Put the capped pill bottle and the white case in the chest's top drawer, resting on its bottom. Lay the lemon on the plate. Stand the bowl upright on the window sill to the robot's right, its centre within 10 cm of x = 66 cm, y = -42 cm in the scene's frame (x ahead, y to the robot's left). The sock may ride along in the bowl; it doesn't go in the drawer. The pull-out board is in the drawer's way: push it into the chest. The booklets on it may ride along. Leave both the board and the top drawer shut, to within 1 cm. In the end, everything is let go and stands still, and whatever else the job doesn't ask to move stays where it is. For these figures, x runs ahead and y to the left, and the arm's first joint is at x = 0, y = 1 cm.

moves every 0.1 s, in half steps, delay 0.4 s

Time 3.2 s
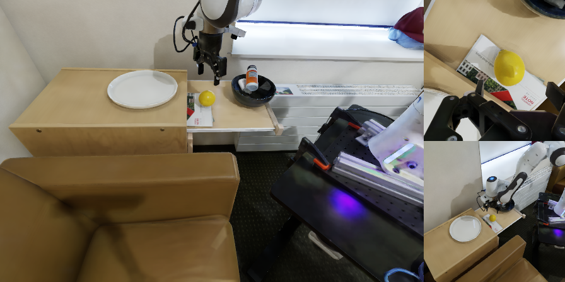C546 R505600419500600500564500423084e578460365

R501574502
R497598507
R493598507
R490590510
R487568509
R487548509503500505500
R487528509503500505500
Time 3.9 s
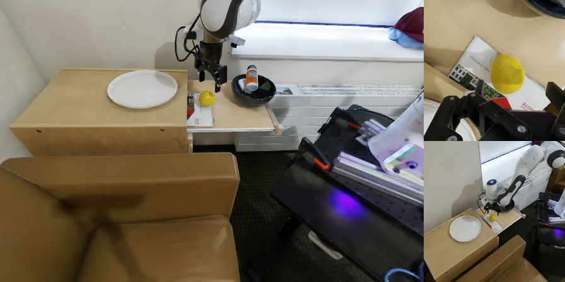C546 R507608419502600499564498423084e576464367

R486514507503500505500
R487504506502502506500
R490502507502502506500
R492502506502502506493
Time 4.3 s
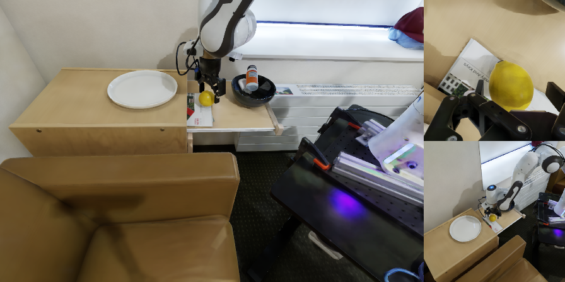C546 R507619419503600499564497423084e572471370

R493504505503502505493
R496504501502500503460
R497504499501500502460
R501504497501500502460
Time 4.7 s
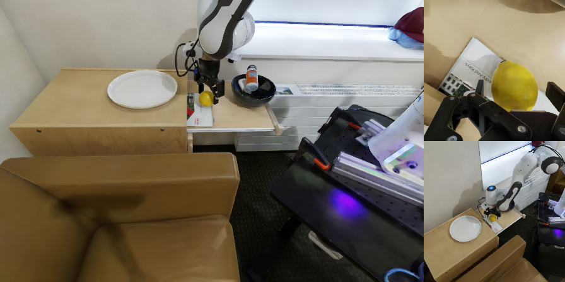C546 R506620419502600499564498423083e571472371

R499502498501500502460
R501486497501500502460
R501468497501500502460
R501438497501500502460
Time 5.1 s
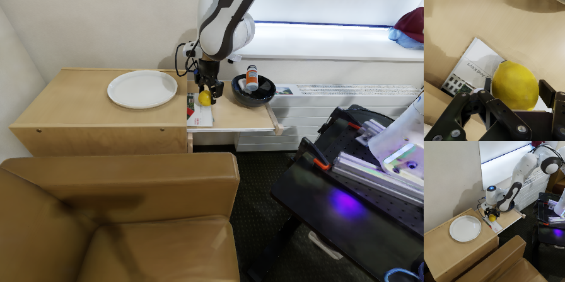C546 R505620420501600500564499423066e571473371

R503408498
R507394495
R515390490
R525408487498500494490
